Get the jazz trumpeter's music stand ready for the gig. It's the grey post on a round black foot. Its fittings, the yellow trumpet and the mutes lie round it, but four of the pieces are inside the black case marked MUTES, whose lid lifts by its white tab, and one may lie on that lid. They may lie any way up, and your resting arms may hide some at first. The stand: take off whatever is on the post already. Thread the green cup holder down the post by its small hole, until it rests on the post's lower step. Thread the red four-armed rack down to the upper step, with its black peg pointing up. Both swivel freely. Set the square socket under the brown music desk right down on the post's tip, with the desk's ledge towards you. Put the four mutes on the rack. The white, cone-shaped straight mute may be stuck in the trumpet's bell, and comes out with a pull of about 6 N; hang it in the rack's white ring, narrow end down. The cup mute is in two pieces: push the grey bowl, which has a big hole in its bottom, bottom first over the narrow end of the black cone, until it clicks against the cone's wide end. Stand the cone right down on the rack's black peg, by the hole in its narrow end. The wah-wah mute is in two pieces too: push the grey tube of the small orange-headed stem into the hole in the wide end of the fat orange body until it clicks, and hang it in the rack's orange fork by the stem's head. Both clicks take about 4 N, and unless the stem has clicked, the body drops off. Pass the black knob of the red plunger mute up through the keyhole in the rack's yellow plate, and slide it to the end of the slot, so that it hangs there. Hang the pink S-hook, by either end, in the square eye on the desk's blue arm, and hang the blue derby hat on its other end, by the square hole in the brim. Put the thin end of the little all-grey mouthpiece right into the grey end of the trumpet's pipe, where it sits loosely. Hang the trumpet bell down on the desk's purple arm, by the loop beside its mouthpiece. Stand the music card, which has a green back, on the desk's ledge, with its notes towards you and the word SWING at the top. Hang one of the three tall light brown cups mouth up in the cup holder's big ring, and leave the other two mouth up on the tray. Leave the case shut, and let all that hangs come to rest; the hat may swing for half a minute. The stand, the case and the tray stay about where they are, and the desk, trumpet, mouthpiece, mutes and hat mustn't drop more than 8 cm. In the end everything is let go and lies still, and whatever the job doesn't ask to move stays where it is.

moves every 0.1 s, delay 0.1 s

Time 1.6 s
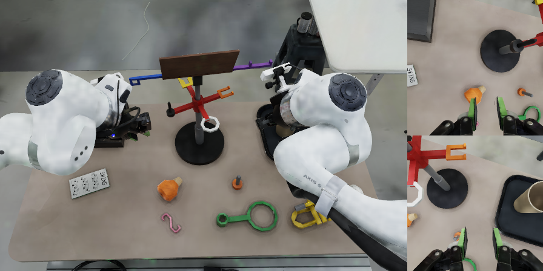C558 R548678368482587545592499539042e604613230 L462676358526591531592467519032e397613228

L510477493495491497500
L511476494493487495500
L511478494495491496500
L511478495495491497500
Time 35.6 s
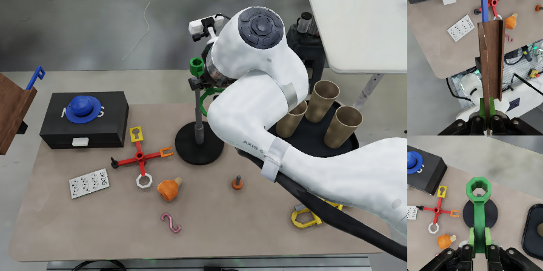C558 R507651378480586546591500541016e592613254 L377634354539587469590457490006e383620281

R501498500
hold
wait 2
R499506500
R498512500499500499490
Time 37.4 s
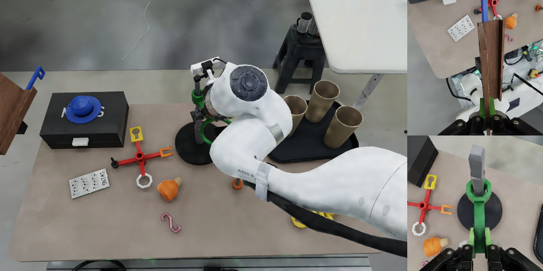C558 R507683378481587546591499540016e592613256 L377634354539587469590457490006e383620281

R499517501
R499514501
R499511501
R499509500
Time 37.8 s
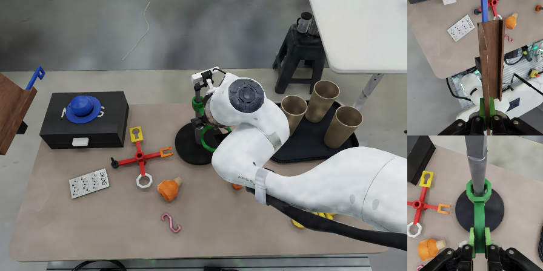C558 R507690378481587546591499540016e592613258 L377634354539587469590457490006e383620281

R499507501
R499507501
R499511501
R499514500
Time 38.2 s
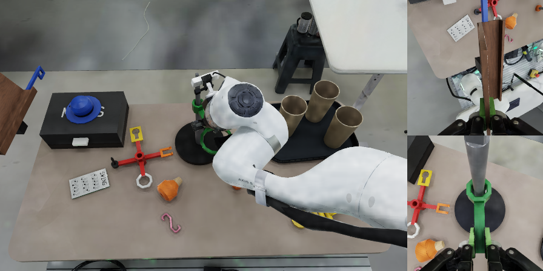C558 R507693378481587546591499540016e592614260 L377634354539587469590457490006e383620281

R499524500
R499530501
R499522500
R499517500
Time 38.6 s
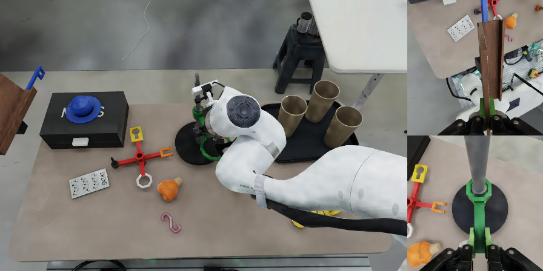C558 R506704378481587546591499541016e591614264 L377634354539587469590457490006e383620281

R500515500
R500520500
R499514500
R499508500
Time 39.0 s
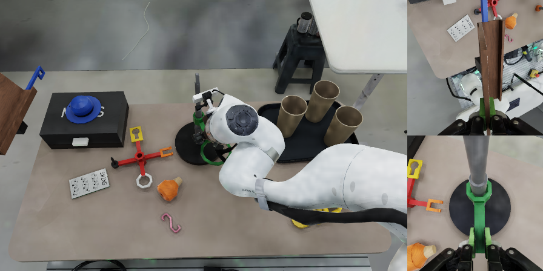C558 R507710378481587546591499540016e591615267 L377634354539587469590457490006e383620281

R499508501
R499511501
R499510501
R499504500
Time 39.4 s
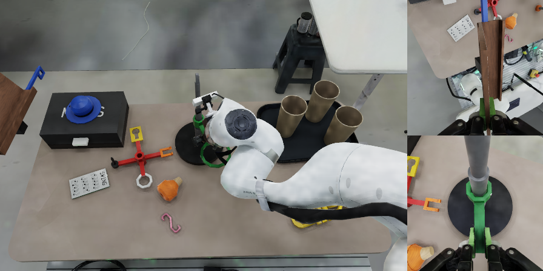C558 R507714378481587546591499540016e590616269 L377634354539587469590457490006e383620281

R499504500
R499506500
R499508501
R499505501
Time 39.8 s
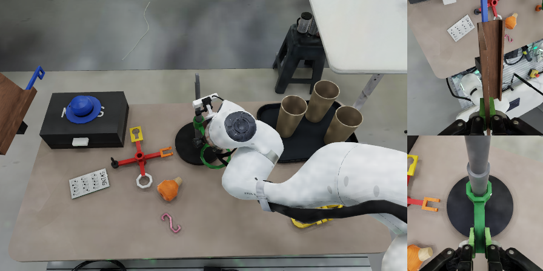C558 R507716378481587546592499540016e590616270 L377634354539587469590457490006e383620281

hold
hold
R500500500500500500520
R500500500500500500520
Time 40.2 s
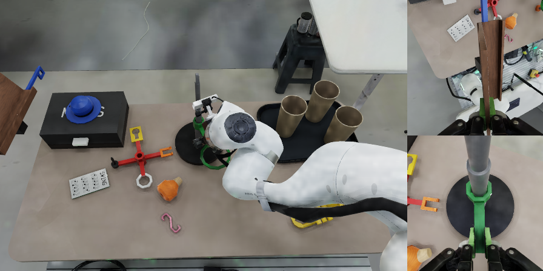C558 R506717378481587546591499540016e590616270 L377634354539587469590457490006e383620281

R500500500500500500520
R500500500500500500511
hold
hold
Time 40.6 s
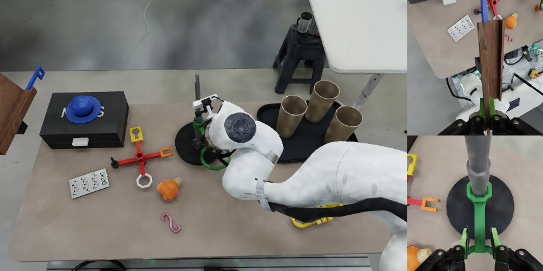C558 R506716378481587546591499540036e590616270 L377634354539587469590457490006e383620281

hold
R502492495
R504483490
R502475485500501501500
R499473483500501502500
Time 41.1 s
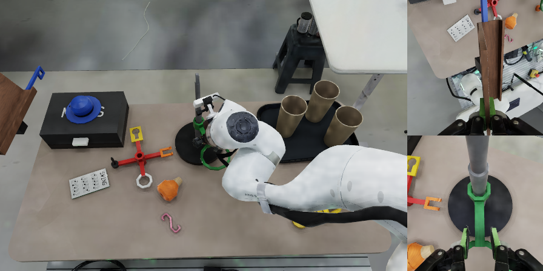C558 R507712376480586547592499540036e591615266 L377634354539587469590457490006e383620281

R485485487501502503500
R475496491502503503500
R468506492502503502500
R469506494501503502500
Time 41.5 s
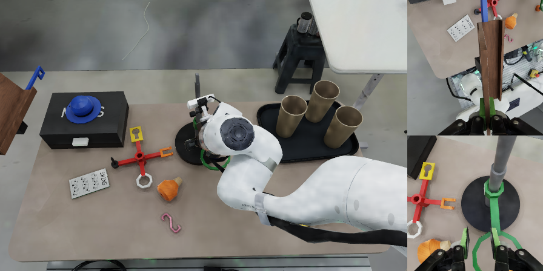C558 R500706370479585549593502537036e590614262 L377634354539587469590457490006e383620281

R470506492500503501500
R470507491500503500500
R471510491
R471511492500503499500
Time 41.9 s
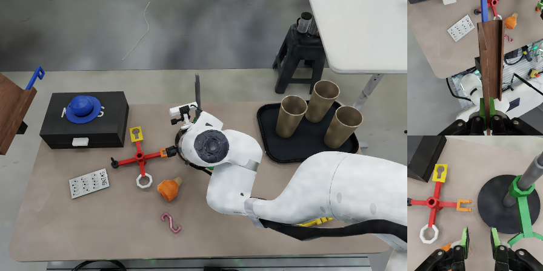C558 R487709366479584550594504533036e587616268 L377634354539587469590457490006e383620281

R472512493499503499500
R472512494499503499500
R473514494
R472515494500502498500
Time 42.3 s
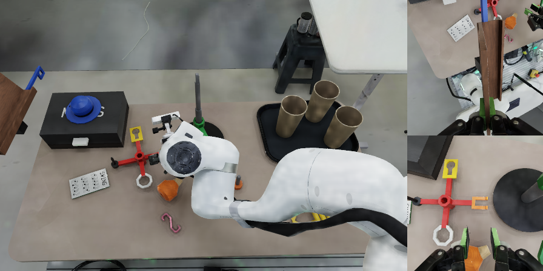C558 R475714362481585550595503530036e581620274 L377634354539587469590457490006e383620281

R472515494499503498500
R472515495499503498500
R473516497499502498500
R473516497
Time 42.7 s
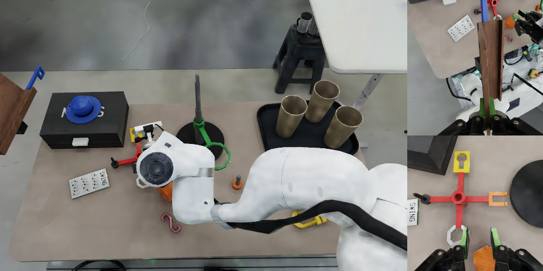C558 R464721359485586549596501527036e574625280 L377634354539587469590457490006e383620281

R484509499500501499500
R487508500500502499500
R487509500
R482513497499501498500
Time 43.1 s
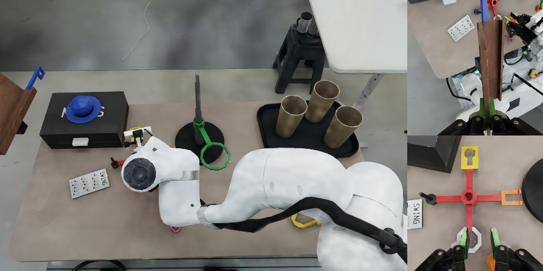C558 R456726358487586549597500525036e568630284 L377634354539587469590457490006e383620281

R490508500
R496504505
R498506505
R497510504
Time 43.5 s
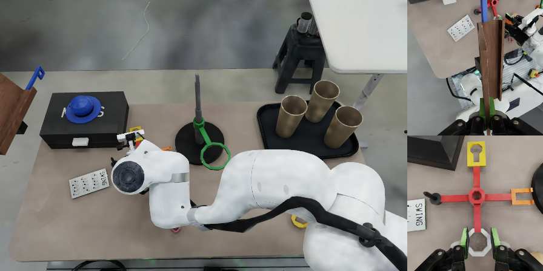C558 R453729358489587548597499524036e564634286 L377634354539587469590457490006e383620281

R496508504
R498506504
R498506504
R497506504
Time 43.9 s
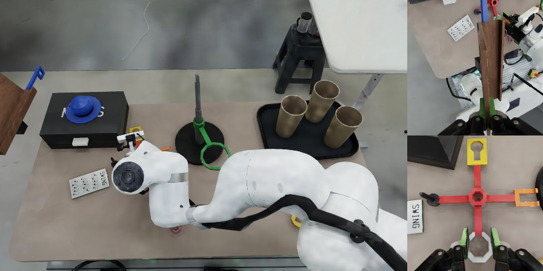C558 R452732360489587548597498524036e562636287 L377634354539587469590457490006e383620281

R497505503
R498503502
hold
hold
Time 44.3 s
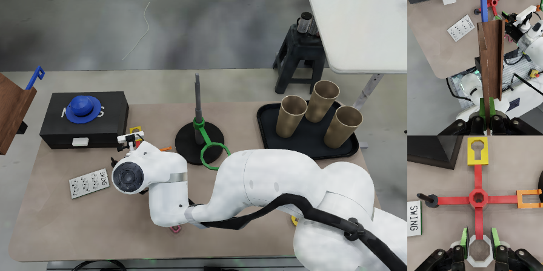C558 R451734360489587548597499524036e561638288 L377634354539587469590457490006e383620281

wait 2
R498508505
R497514508499501500500
R496516509
R497507505
R499504503
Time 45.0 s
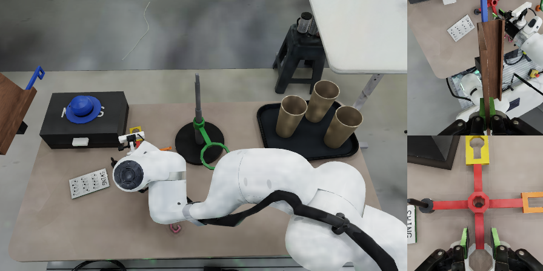C558 R450739363490587548597499523036e559641290 L377634354539587469590457490006e383620281

R500506504
R499508505
R498507504
R499502502
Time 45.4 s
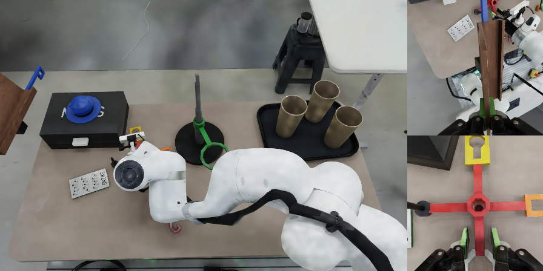C558 R450742365490587548597499523036e558643291 L377634354539587469590457490006e383620281

R499503502
R499505503
R499507503
R499503502
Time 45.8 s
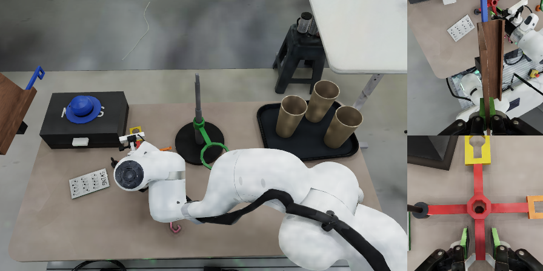C558 R450744366490587548597499523036e557644292 L377634354539587469590457490006e383620281

hold
R500499500500500500464
R501500500500500500464
R501500500500500500467
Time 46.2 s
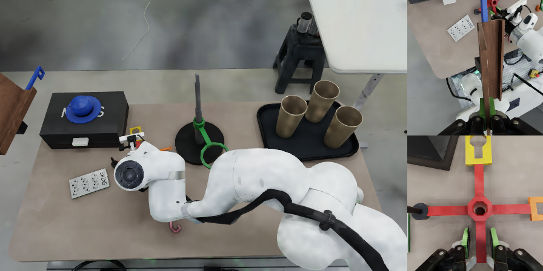C558 R449744366489587548597499524028e557644292 L377634354539587469590457490006e383620281

R501500500500500500477
R500499500500500500485
R500499500500500500485
R500489500500500500485
R500479500
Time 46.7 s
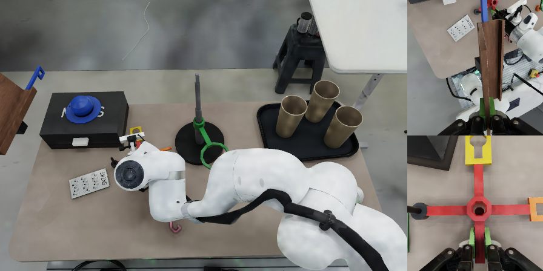C558 R449744366489587548597499524015e557644292 L377634354539587469590457490006e383620281

R502464498500499500490
R504457496500498499490
R508450493500495499490
R510448490501493498490
